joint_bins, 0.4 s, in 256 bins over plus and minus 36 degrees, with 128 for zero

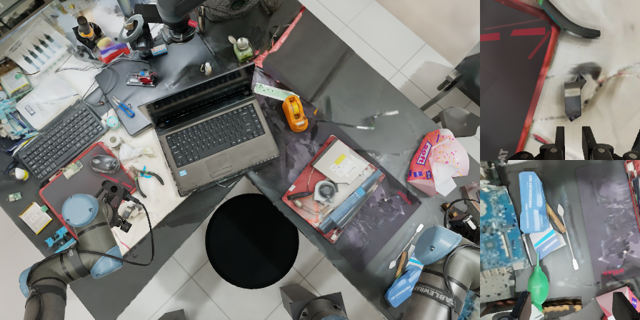R joints -132 -71 -114 -84 89 -154, 170 -619 274, 0 0 -100, 93 37 0, 76. L joints -76 -95 -130 -45 91 54, 431 257 51, 0 0 -100, -64 -77 0, 19. Camera 277 -89 1241, 21 -5 -98, -21 -98 0

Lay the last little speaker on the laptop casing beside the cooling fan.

128 128 128 128 128 128 219 122 119 132 133 128 122 94
